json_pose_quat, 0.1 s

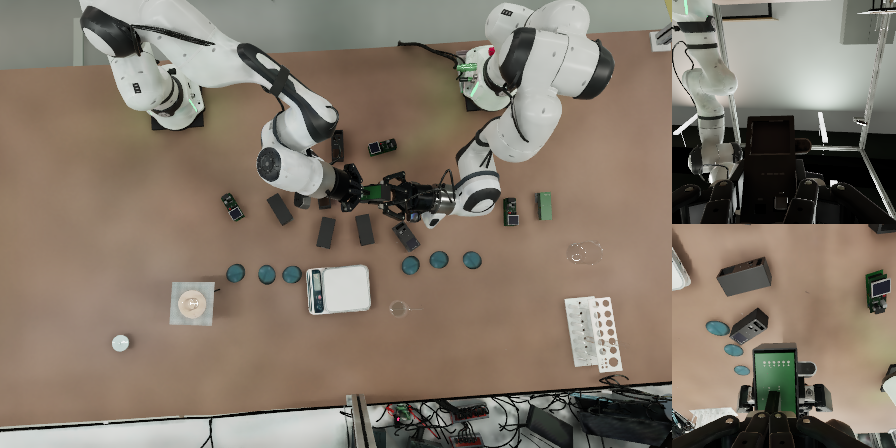R 371 57 296, 7 62 -78, -99 11 0, 0. L 373 82 266, -8 -96 28, 100 -9 0, 41. Camera 584 -39 1525, -11 1 -99, 7 100 0
{"right": {"position": [0.371, 0.057, 0.296], "rotation": [0.246, -0.631, 0.703, 0.218], "gripper": 0.000}, "left": {"position": [0.373, 0.082, 0.266], "rotation": [0.540, 0.441, 0.405, -0.591], "gripper": 0.041}}

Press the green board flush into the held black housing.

{"right": {"position": [0.367, 0.037, 0.317], "rotation": [0.239, -0.633, 0.700, 0.230], "gripper": 0.040}, "left": {"position": [0.370, 0.080, 0.268], "rotation": [0.541, 0.439, 0.399, -0.596], "gripper": 0.001}}
